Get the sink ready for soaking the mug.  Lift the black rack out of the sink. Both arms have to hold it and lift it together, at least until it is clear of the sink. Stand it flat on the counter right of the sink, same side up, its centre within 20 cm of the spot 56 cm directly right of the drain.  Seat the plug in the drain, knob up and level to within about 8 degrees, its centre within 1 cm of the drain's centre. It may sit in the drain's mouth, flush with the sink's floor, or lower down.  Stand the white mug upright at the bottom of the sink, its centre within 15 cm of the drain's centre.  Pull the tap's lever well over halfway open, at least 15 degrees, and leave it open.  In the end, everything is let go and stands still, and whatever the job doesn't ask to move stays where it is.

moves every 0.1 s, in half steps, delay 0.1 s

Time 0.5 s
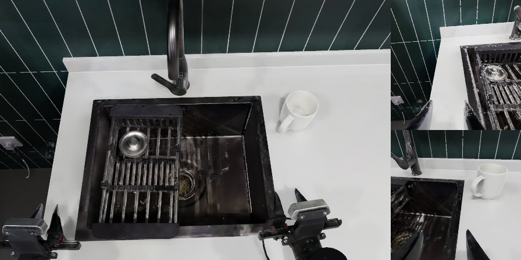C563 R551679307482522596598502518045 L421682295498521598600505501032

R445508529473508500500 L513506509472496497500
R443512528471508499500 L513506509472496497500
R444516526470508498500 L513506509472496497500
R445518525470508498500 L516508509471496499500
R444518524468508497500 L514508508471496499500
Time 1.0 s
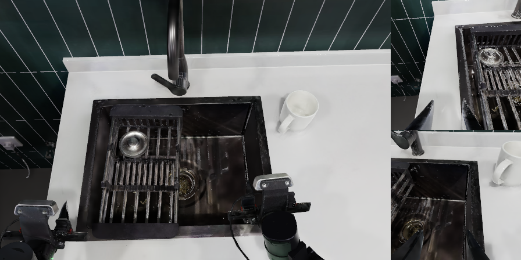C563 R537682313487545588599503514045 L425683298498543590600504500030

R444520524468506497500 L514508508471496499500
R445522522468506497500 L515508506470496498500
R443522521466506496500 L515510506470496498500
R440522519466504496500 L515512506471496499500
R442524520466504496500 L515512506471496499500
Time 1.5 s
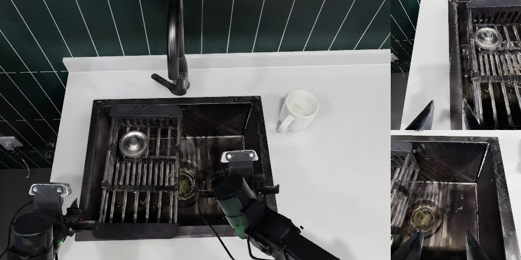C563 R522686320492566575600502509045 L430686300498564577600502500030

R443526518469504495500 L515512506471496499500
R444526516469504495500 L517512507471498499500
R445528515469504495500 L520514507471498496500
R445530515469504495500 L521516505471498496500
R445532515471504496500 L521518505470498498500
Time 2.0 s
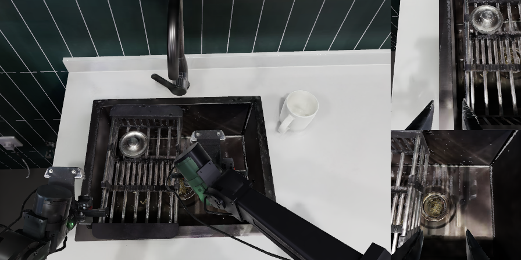C563 R507692326496582557600501506045 L435689303498580560600501501030

R446532513472504495500 L521520505470500498500
R469520505482502497500 L513514499481500499500
R477520501485502497500 L511516498483500500500
R473518507485502497500 L512516501483498500500
R470522508485502497500 L515518503483498500500
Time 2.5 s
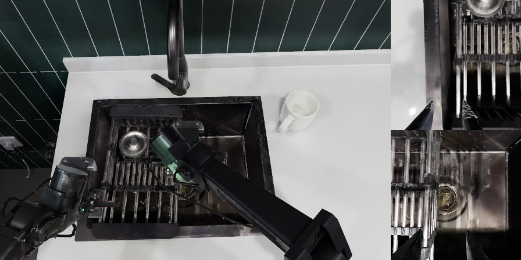C563 R497697330498590544600500504045 L438692304499589546600500501030

R486516500488500496500 L508510499488500499500
R488510499492500497500 L506510499493500500500
R487508501494502498500 L503510500493500500500
R487512501492502497500 L504512501493500500500
R490510497492500497500 L504508501494498501500
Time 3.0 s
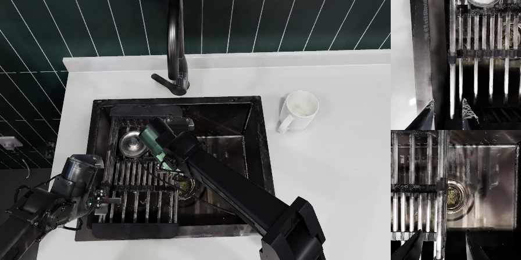C563 R491701332499593537600499503045 L441696305500593537600499502030

R491508499494500498500 L503508500494498501500
R491508499494500498500 L503506500
R491508499494502498500 L501508498494500501500
R494508498495502497500 L503506500
R498502496
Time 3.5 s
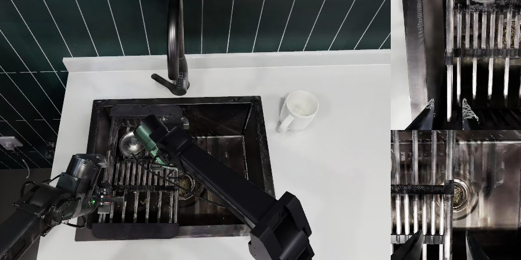C563 R489704334500594533600499503045 L442698306500594534600499502030

R501500496
R502498494
R503498495
R503498495
R503498495
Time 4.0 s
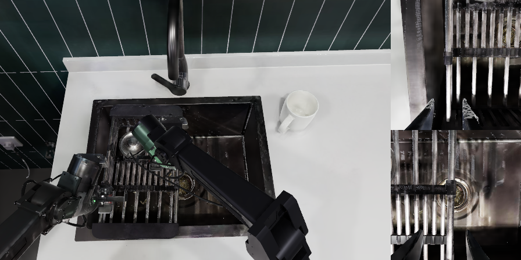C563 R488704333500595532600499503045 L442699306500594533600499502030

R502498497
hold
hold
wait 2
R499518504 L497522505
R497538508 L496544509499502502500
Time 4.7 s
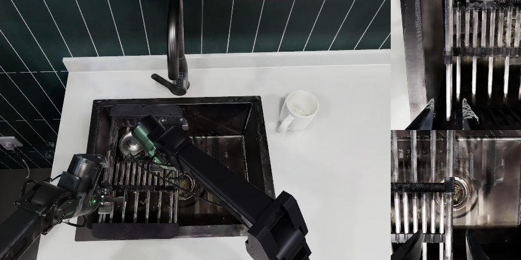C563 R488704333501595531600498503045 L442699305500594533600499502030

R496552509 L497554510
R499552509 L499546512
R501542508 L500538510
R500524507 L501524508
R499520504 L501518506
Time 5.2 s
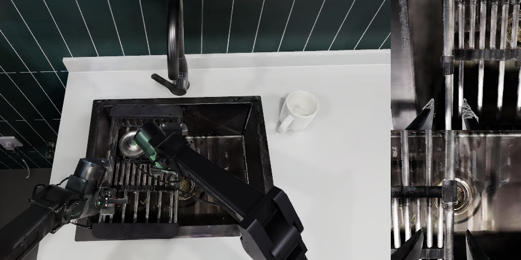C563 R488713334501595532600498502045 L441709307499595532600501502030

R499522504 L502518504
R502524504 L502522501
R502524504 L500520503
R502520504 L500518503
R502520504 L500518503
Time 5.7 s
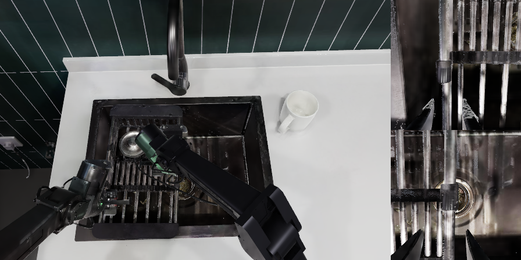C563 R488717335501595532600498502045 L442713308499595532600500502030

R503522502 L497520500
R503516502 L494516498
R502510501 L493510495
R500506503 L493506495
R502506501 L492506494
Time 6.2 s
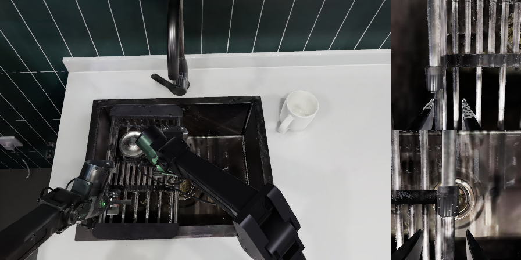C563 R488719335501595532600498502045 L443715309501594533600498501030

R502506501 L492508494
R502504501 L492506494
L493506495
L493506495
L493504495
L493504495
L493504495
R500500500500502500460 L493504495499500502470
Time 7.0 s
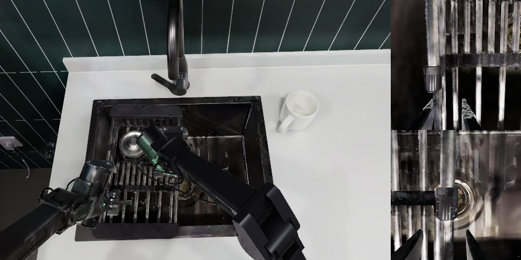C563 R488720335501595532600498502045 L443715309501594534600499500030

R500500500500502500460 L493504495499500502470
R500500500500500500469 L502498501501500498484
R496498499499500502488 L507496505502500497493
R491498499499500504493 L507496505502500497493
R492500497499500504492 L507496505502500497493
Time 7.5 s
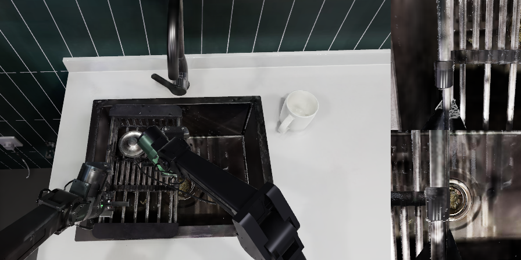C563 R489720335503595532600496502008 L441716307499595532600501502008

R492500497498500503492 L507496505
R493498500 L505496503
R496498499 L505496503
R496498499 L505498503
R496500499 L505498503
R496500499 L505498503
R496498499 L505498503
R496500499 L505498503
R496500499 L505498503
R496500499 L505498503
R496500499 L503498502
R496500499 L503498502
R496500499 L503498502
L503498502
L503498502
L503498502
L503498502
L503498502
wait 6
R500482500494498501492 L506478502494500498493
R502466501490498500492 L508456503488500499493
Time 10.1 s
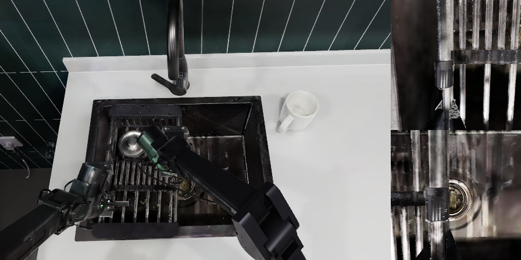C563 R489720335503595531600497502008 L440716308499595532600501502008

R507450500484498498492 L512436504482500497493
R509442501482498497492 L513430502478500497493
R514442490480496498492 L521432491476498495493
R522446479480496498492 L530438479476498495493
R538462461485496497492 L546460459481498496493
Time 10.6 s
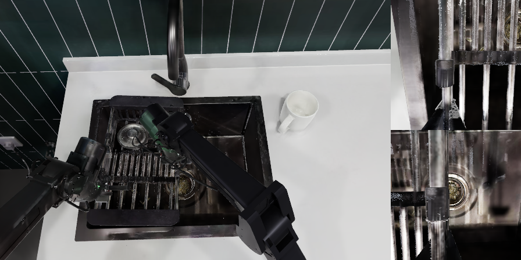C563 R491708337502598519600498501008 L442700310498598521600501502008

R546474449491496499492 L556476446487498498493
R551466456500496500492 L563476449494498498493
R546448474508494503492 L557464465503496500493
R544436490515494506492 L557456479509496501493
R543434494517496507492 L555454485510496503493
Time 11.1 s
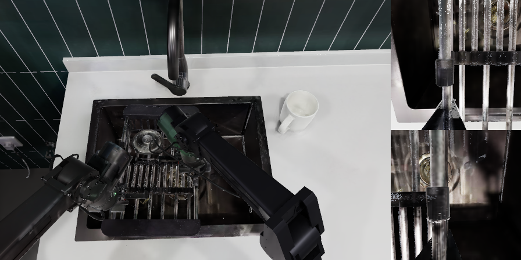C563 R503701328504599513600496502008 L455691301499599516600500502008

R542434496517496507492 L555454488509496504493
R542436496515496506492 L554456490511496505493
R544438497515494506492 L556458491512496504493
R542436496515494506492 L556458491512496504493
R542436496516496509492 L555458492513498507493
